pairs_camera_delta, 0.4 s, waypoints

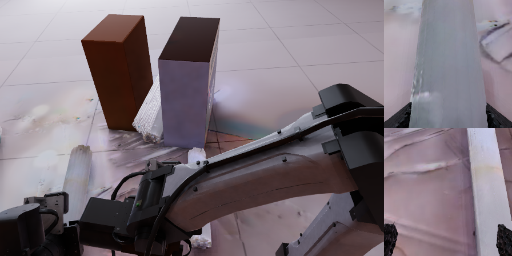R -48 159 553, 1 5 100, 100 0 -1, 87. L -271 221 595, -9 -2 100, 99 -12 9, 48. Camera 585, -2 -74 -67

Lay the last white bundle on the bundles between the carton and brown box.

R: position x=+56 y=+33 z=-27 rotation rx=+0.2 ry=+1.1 rz=-1.2 grip=+1 | L: position x=+0 y=-18 z=-16 rotation rx=+0.2 ry=+0.0 rz=+0.0 grip=-44
